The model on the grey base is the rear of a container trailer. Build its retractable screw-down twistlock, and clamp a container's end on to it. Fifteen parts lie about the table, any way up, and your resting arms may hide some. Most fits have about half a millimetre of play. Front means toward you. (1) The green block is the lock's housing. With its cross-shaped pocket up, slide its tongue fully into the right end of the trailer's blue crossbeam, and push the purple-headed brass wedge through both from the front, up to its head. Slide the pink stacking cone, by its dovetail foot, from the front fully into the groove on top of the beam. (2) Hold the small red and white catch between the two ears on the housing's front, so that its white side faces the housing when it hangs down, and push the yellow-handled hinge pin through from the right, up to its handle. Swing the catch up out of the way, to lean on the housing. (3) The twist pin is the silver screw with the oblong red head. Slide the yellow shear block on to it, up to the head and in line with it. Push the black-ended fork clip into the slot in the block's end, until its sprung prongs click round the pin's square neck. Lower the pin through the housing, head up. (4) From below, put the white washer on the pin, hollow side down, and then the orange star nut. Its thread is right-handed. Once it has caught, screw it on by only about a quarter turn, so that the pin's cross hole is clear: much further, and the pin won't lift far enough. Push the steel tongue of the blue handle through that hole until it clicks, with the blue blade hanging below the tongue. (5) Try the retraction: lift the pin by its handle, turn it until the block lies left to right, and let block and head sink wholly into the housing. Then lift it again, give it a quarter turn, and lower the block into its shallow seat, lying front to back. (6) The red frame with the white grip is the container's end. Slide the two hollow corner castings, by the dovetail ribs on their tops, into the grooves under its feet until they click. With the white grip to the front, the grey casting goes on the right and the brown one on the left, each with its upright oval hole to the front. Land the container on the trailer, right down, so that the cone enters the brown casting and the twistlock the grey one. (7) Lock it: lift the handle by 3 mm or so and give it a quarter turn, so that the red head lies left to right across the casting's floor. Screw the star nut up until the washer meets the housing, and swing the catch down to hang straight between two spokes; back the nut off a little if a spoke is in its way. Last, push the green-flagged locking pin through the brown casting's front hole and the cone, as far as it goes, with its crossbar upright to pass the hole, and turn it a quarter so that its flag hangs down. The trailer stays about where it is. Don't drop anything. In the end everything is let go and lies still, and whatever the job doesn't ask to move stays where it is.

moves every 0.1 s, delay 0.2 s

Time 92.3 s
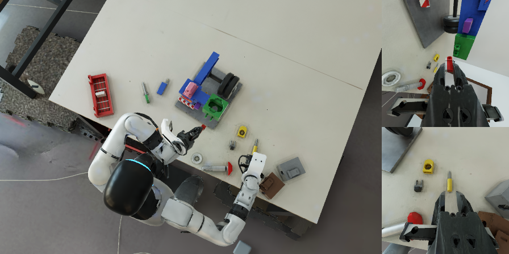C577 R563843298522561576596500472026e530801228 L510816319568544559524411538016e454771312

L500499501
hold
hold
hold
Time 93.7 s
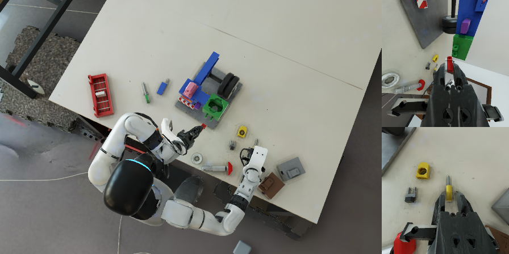C577 R566849305524561575595499470026e530805236 L510816320568543559524410537016e454771312

R497502502
R497502502
R497502502
R497501502
R498500501
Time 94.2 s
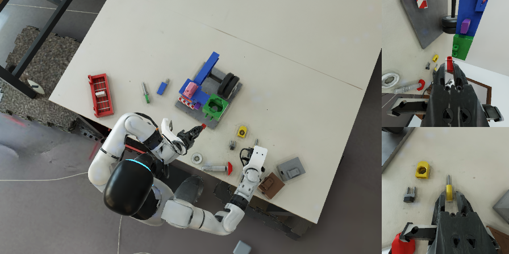C577 R565849305524561575595500470026e530805236 L510816320568543559524410537016e454771312

hold
hold
R500500500500500500474
R500500500500500500474
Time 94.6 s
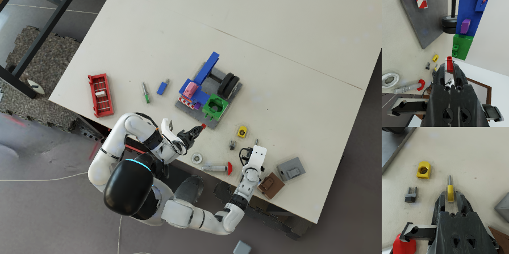C577 R565849305523561576596500471026e530805236 L510816320568543559524410537016e454771312

R500500500500501500488
R500500500500501500488
R500500500500500500488
hold
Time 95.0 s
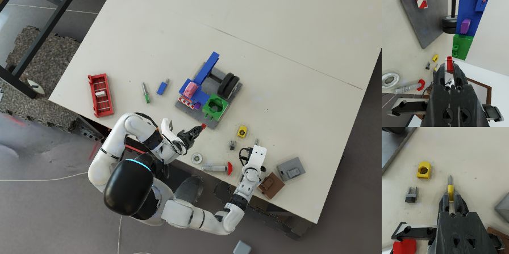C577 R565849306524561576596500471012e530805236 L510816320568543559524410537016e454771312

hold
hold
hold
R500489499 L501499504498500499490
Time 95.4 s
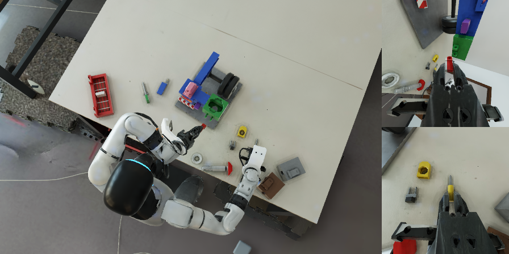C577 R565849306524561575596500470012e530805236 L510816320568543559524410537016e453770312

R499478499 L501498507495499497490
R496471507503493489490 L505498507499500499490
R494470515506486479490 L508501504503501501490
R494475518507481469490 L507501503503501502490
R493481517506480466490 L503500504
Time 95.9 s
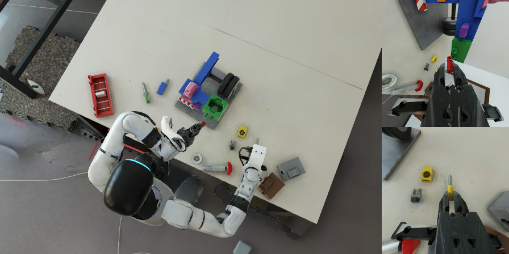C577 R564842306524559577597494475012e531803234 L510816322568543559523411539016e452770313

R490485515506480464490 L501499502
R489486514506480464490
R487487512506480464490
R485487511505480465490 Le502494497
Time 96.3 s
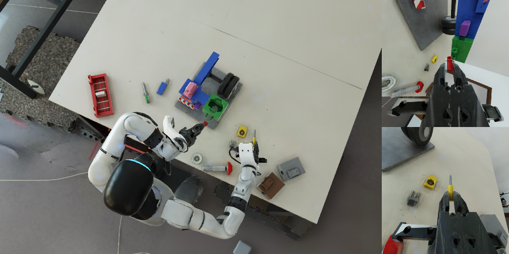C577 R562835312525542587590457495012e530803233 L512816322568543559524411538016e453770312

R483486511506479465490 Le503493497
R481486510507478465490
R480485508508478465490 L499503498
R477485506508477467490 L500502499
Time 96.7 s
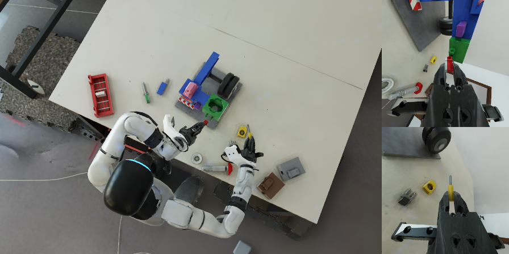C577 R557831316517526595563423510012e531803235 L512815323568542560524410536016e454768312

R473484504510475469490
R471484503511473472490
R464484502511470477490
R460483500511468481490
